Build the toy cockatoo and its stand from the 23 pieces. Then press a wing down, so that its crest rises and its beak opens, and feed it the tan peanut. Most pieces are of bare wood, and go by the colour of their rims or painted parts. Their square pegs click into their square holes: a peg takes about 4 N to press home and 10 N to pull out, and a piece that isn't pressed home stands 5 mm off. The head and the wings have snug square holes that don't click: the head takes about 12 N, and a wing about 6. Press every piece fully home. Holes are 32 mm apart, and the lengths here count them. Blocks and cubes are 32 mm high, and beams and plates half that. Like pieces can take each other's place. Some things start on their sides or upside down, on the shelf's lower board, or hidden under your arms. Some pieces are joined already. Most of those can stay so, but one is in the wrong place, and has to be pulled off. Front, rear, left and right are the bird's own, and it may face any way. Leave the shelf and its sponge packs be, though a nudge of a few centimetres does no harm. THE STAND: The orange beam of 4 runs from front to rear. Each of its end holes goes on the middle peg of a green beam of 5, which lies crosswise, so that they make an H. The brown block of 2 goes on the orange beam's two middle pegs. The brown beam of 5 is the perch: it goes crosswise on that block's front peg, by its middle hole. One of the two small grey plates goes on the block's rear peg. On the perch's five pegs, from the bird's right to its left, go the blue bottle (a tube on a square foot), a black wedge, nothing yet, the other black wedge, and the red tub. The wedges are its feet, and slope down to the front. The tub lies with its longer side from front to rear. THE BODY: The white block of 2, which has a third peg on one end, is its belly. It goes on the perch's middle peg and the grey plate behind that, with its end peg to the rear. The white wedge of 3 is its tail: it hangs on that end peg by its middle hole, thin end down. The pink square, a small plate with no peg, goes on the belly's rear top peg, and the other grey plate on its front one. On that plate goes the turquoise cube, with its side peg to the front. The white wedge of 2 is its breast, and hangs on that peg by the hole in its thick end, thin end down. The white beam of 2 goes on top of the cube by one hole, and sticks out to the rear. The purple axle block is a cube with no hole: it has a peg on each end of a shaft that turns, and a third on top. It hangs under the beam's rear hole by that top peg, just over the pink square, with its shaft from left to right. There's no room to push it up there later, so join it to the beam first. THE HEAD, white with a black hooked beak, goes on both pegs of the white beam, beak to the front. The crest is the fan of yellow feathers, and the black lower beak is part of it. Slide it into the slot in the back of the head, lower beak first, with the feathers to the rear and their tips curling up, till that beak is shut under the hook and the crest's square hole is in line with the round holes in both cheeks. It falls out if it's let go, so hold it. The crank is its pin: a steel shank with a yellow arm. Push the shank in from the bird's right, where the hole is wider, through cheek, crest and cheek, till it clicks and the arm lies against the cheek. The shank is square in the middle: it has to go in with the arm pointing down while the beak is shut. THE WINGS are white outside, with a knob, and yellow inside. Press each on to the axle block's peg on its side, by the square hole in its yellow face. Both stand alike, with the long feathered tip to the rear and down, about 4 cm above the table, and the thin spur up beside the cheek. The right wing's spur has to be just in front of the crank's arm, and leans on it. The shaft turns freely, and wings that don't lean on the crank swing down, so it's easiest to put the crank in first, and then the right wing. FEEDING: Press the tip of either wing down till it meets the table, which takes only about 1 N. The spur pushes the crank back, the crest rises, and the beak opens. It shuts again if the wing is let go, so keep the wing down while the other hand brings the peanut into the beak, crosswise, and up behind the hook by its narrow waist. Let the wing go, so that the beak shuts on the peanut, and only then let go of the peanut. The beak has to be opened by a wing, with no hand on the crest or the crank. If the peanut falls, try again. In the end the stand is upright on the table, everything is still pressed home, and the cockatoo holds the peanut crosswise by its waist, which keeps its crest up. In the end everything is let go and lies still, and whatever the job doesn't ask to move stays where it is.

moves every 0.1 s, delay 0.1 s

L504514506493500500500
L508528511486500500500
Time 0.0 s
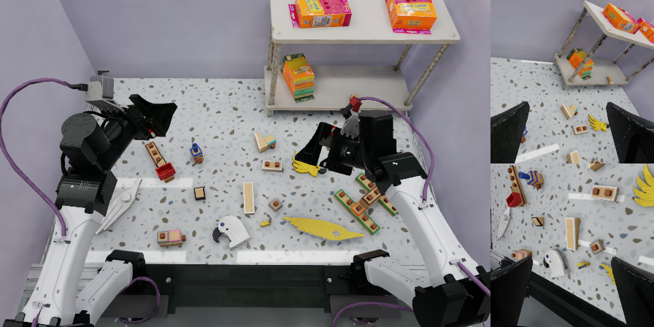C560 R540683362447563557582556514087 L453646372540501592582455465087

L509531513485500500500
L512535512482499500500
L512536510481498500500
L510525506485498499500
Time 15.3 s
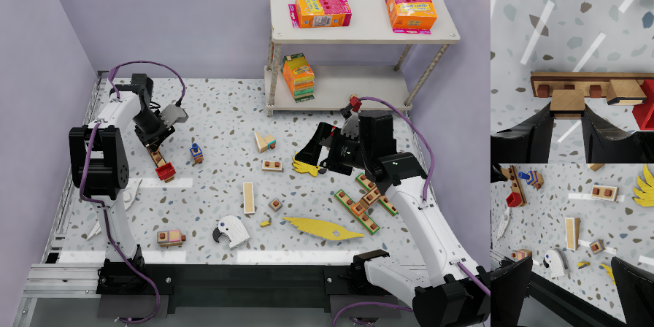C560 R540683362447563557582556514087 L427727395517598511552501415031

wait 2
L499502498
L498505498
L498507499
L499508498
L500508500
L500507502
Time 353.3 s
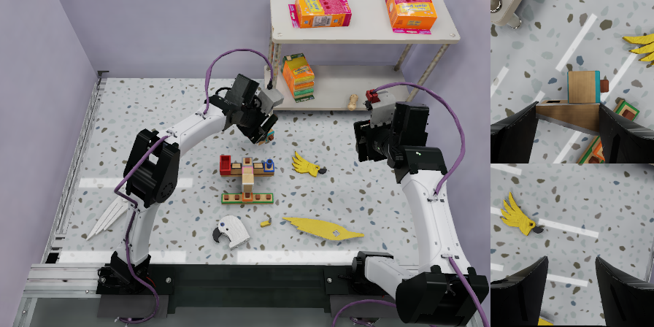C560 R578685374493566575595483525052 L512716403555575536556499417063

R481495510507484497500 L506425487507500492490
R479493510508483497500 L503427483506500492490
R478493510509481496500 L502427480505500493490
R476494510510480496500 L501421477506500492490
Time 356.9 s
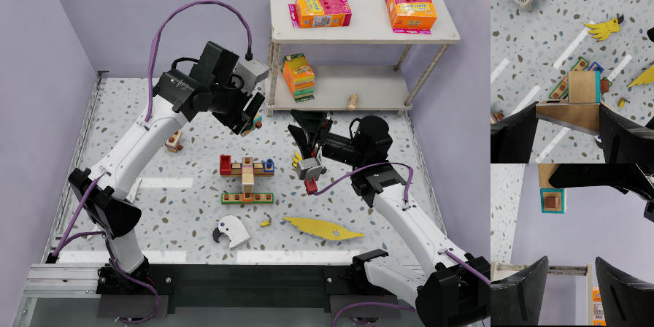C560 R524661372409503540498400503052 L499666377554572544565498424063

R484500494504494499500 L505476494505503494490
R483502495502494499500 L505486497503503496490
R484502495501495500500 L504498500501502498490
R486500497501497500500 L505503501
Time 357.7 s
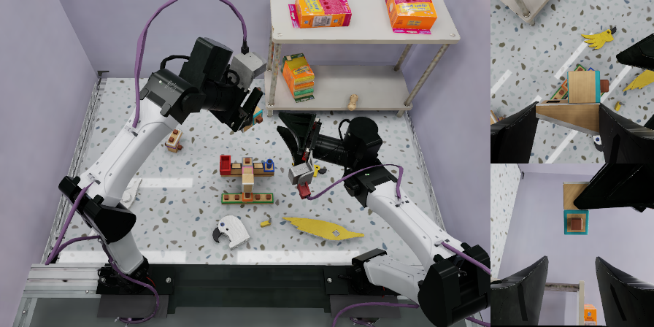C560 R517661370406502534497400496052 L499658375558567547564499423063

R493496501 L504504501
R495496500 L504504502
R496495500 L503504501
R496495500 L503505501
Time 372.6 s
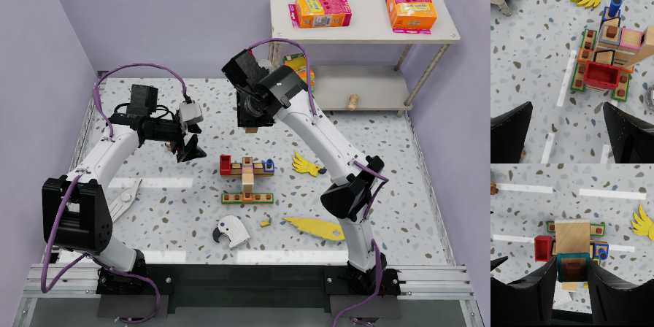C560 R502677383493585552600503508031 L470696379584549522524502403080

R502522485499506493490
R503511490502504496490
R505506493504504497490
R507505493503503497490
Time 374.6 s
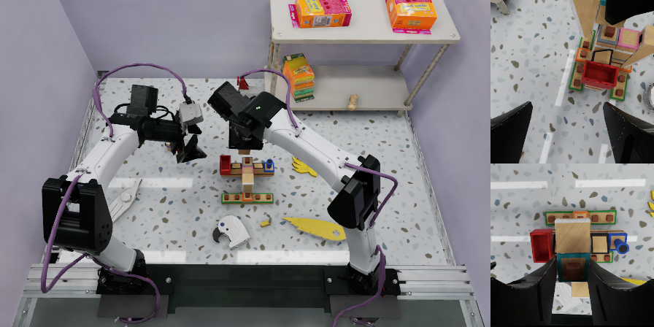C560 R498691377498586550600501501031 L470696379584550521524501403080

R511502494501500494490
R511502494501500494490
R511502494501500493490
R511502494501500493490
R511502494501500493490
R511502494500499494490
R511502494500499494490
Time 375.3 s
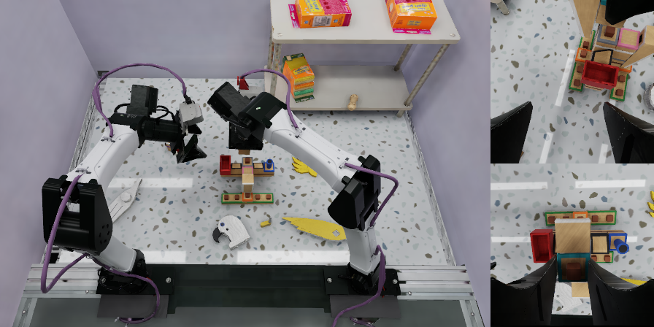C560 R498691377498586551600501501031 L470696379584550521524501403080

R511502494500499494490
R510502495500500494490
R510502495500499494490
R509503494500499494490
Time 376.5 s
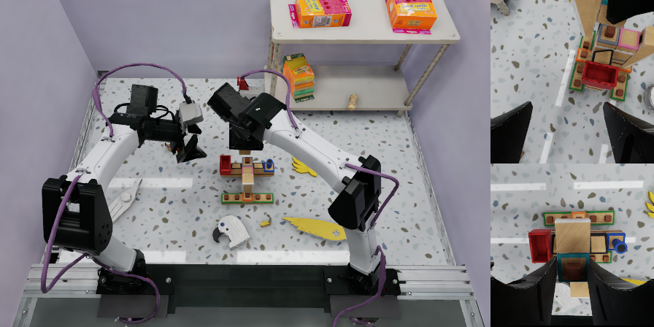C560 R498691377499586551600500501031 L470696379584549521524501403080

R509502495499499495490
R509502495499499495490
R509502495499499495490
R509502495499499495490
R509502495500499495490
R508502496500500496490
R506501496500499497490
R503501498
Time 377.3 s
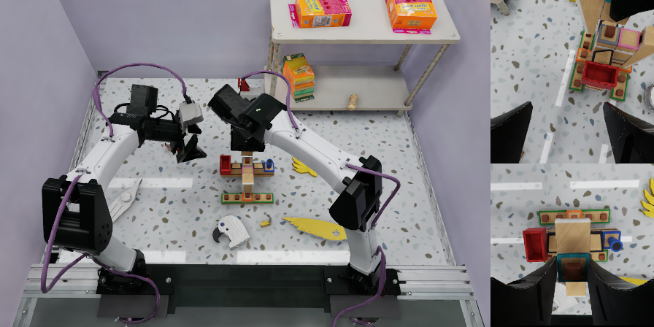C560 R500692376501586551600498501031 L470696379584549521524501403080

R503501498
R502502498
R502502499
R502501499
R502501499
R502501499
R501503498
R500505498
R500508498
R499510499
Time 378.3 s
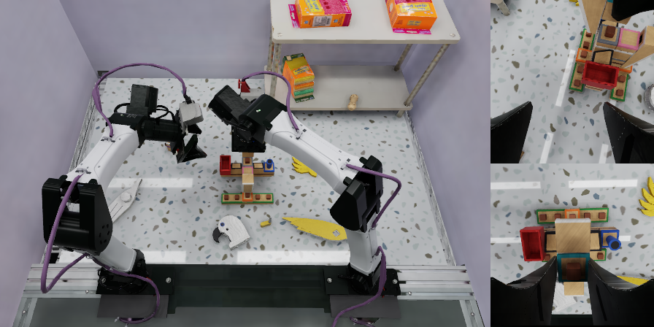C560 R500692376502586551600497501031 L470696379584549521524501403080

R498510501
R497510502
R496509501
R496508499
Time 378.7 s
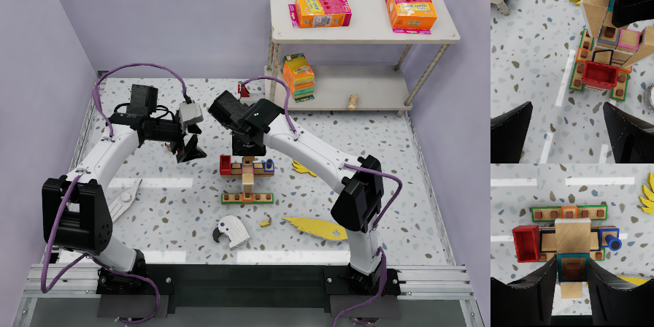C560 R501696375504587550600495501031 L470696379584549521524501403080

R496506498
R496505497
R496507496
R496508498
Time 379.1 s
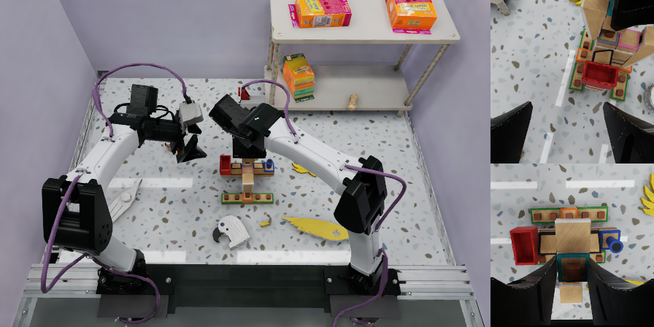C560 R501698375503586551600495501031 L470696379584549521524501403080

R496510500
R496509500
R496507500
R496505500
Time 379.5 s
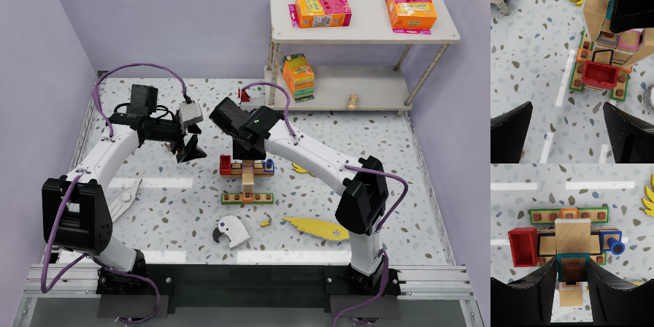C560 R501699375503585552600495501031 L470696379584549521524501403080

R496505500
R496505500
R496505500
R496505500
R496505500
R496504500
R497503500
R497502499
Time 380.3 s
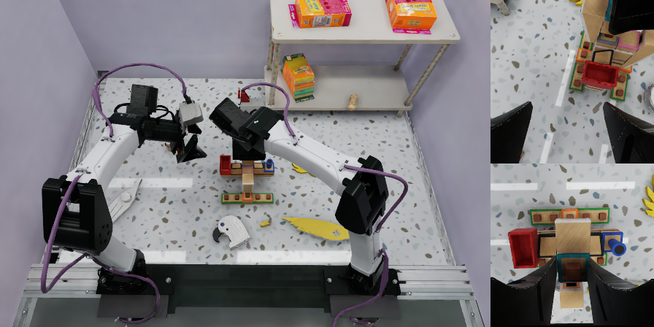C560 R501699375503585552600496501031 L470696379584549521524501403080

R498503499
R498503499
R498503499
R498502499
R498503499
R498502499
R498502499
R498502499
R498502499
R498502499
R498502499
R498502499
R499502499
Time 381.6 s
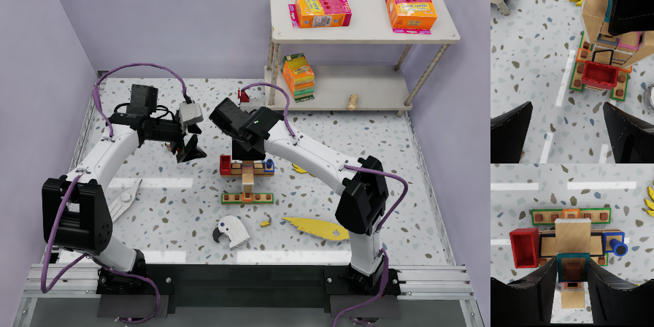C560 R500700375502585552600496501031 L470696379584549521524501403080

R499502500
hold
R499505500499500499490
R499507500498500498490
R499510499498500498490
R500511498497500497490
R500513497496500497490
R500514496496500496490
R500514496496500496490
R501513496496500497490
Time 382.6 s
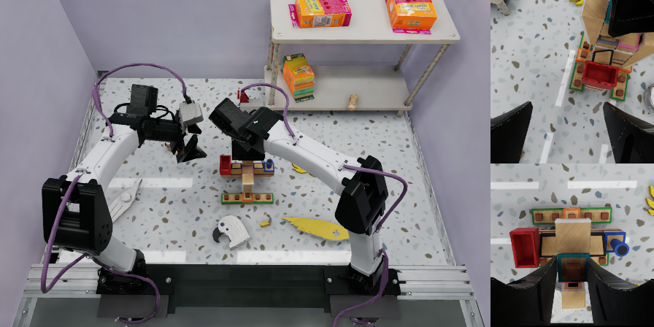C560 R500700375502586551600496502031 L470696379584549521524501403080

R501511496496500497490
R501511496496500497490
R501511496496500497490
R501511496496500497490
R501511496496500497490
R501510496496500497490
R502506496497500498490
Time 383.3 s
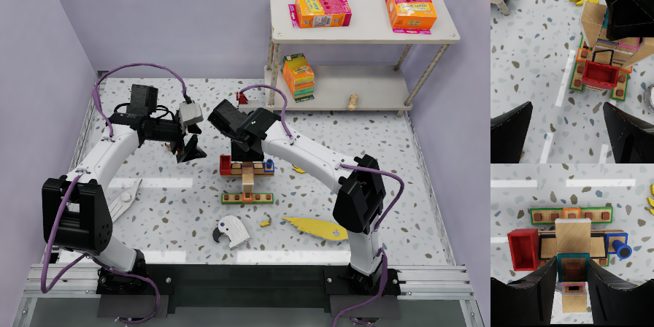C560 R500702375503586550600495502031 L470696379584549521524501403080

R502505496498500498490
R502505496
R502505496498500498490
R502505496498500498490
R502505495
R502505496
R502505496
R502505496
R502505496
R502505496
R502505496
R502505496
R501504497
R500504497
R501504497
R501503497
R502512495496499498490
R504520494495498496490
R507528490493498494490
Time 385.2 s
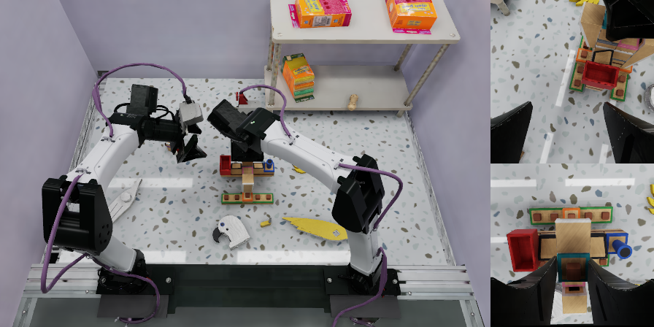C560 R500702375504586550600495501031 L470696379584549521524501403080

R509534486492498492490
R511533485491498493490
R512534485490498495490
R511534486488498494490
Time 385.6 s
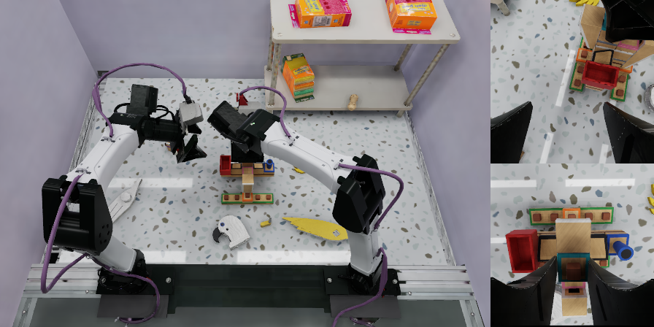C560 R500703375504586551600495501031 L470696379584549521524501403080

R510532487486498492490
R510534486486498489490
R510535486487498488490
R508526489491498492490
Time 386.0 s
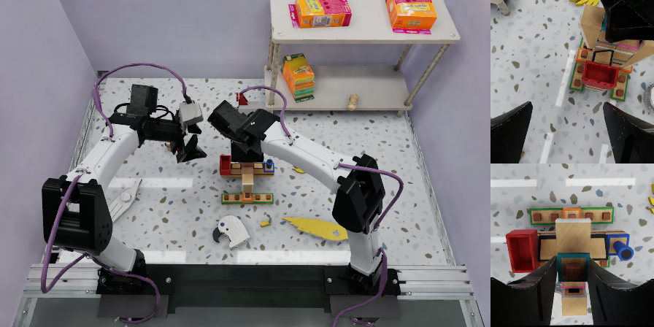C560 R500703375504587550600495501031 L470696379584549521524501403080

R506516493495498495490
R504507497498499498490
R501499501501499501490
R501498500
R501498499
R502499499
R502498499
R502498499
R502498499
R502498499
R502499499
R502499499
R502499499
R502498499
R502498499
R502498499
R502499499
R502499499
R502498499500499501540 L500500500500500500479
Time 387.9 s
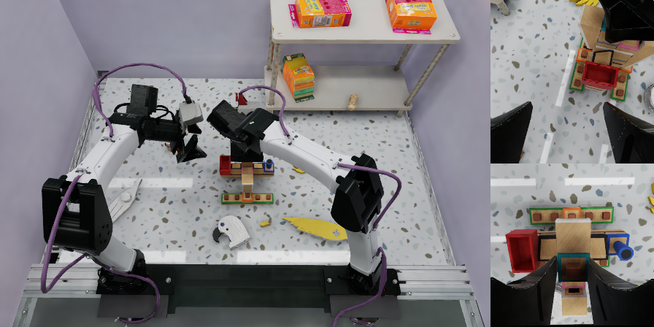C560 R500703375504587550600495501031 L470696379584549521524501403080

R502498499500499501540 L500500500500500500479
R502498499500499501538 L500500500500500500484
R501496502502499501505
R500494504503499501500
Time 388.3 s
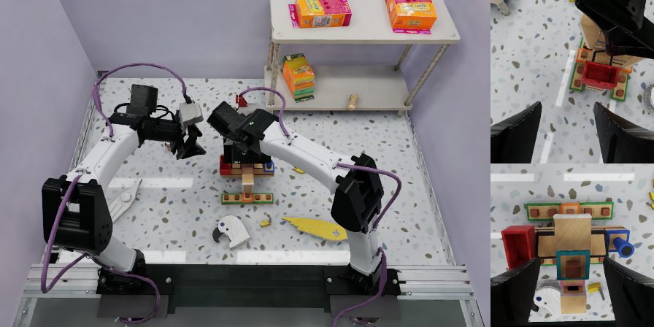C560 R500704373504588547600494502069 L470696379584549521524501403060

R500494504503500502500
R499492505504500502500
R498493505503500502500 L493506506496494503500
R497494506503501501500 L487512512493488507500
R497479503503501501500 L481517517490482510500
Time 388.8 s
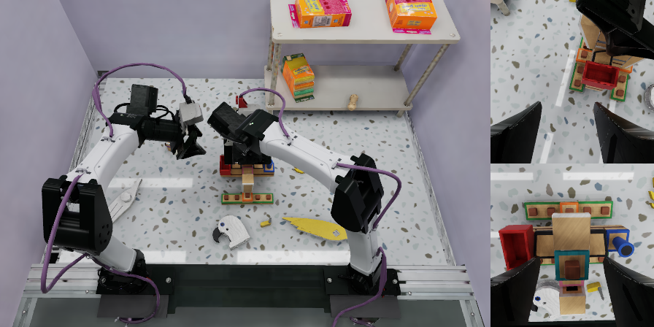C560 R501705373505588547600493502069 L470696379584550522525501403059

R497464499503500502500 L476521521488479512500
R497461500504500502500 L479522518488481511500
R503455502503497507500 L477525519487480511500
R510455505500494509500 L475526517486478512500
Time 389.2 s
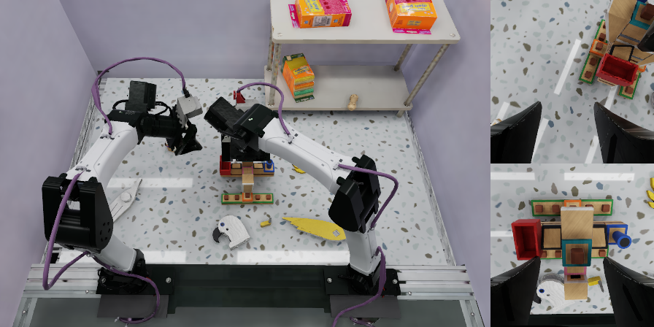C560 R499698372504588547600494503069 L466698383577557530538497407059

R511461507499495509500 L478522514488481510500
R514458514502490515500 L475523514488479511500
R517461519504487519500 L473525513487478511500
R520466520506482522500 L469526515486474513500
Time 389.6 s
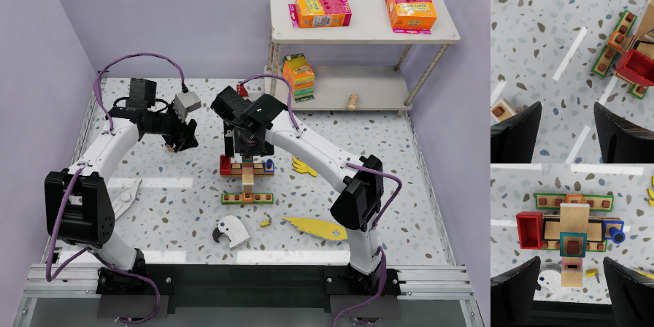C560 R501694372496591542600500509069 L462701387567564536552494415059

R517468524510479525500 L466527516486472513500
R512472525514477525500 L464527515486471513500
R508474525518475525500 L463526513487470513500
R506473524522474524500 L462525513487470513500
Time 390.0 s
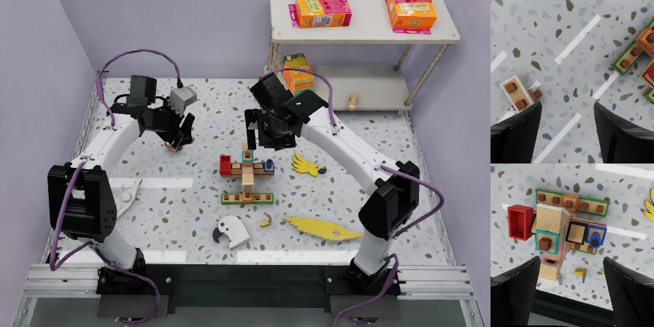C560 R511692375476589538596517521069 L455705392553573543569493428059

R506471524526475523500 L462525512488469513500
R508469523529475522500 L464523511490471512500
R509468521532476521500 L466523509491473512500
R510468519534477519500 L470524508492476511500
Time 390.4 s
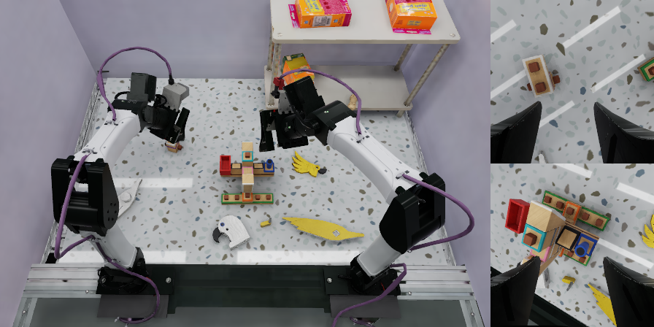C560 R517693377454579540586530541069 L448709396535580548584495447059

R511468516536477517500 L473525509494479510500
R511468514537478515500 L479527509495483508500
R512468512539479514500 L483528510496487506500
R513471509540480513500 L488526510497490505500
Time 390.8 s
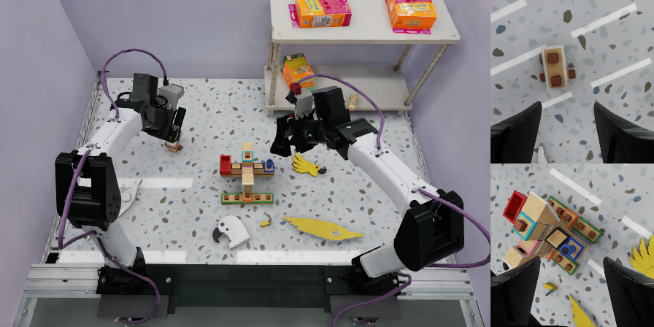C560 R523693378438564544574531560069 L443713398523584548592498460059

R513473506540480511500 L490525508498493504500
R511474505539482509500 L491521506498494504500
R509475505538483508500 L492518504499495504500
R507477504535486506500 L492517502498495504500
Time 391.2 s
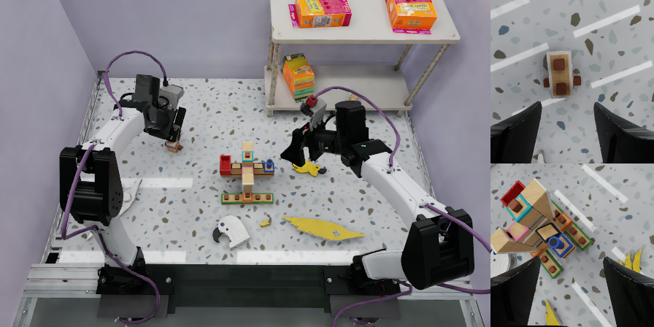C560 R528694376426548547562522575069 L443716400521585549593499463059

R507480503532488505500 L492517500497495504500
R504477505527491504500 L492518498496495504500
R503478506524493504500 L492518497496496504500
R503480506521494503500 L492517497496496504500
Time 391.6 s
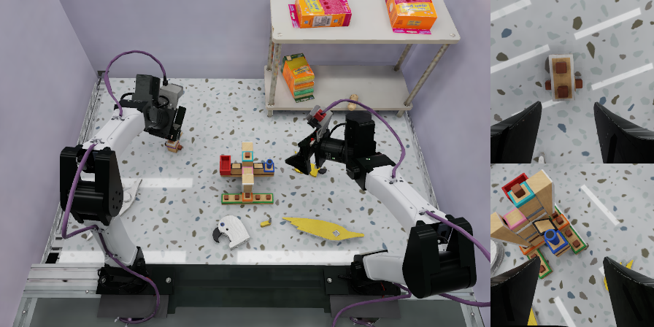C560 R531696374420538547555511583069 L443716401520584550593499463059

R504484505519495503500 L492517498497496504500
R504484505517496502500 L492517498497496504500
R503484506516497502500 L492517498497496504500
R502485506515498502500 L492517497496496504500
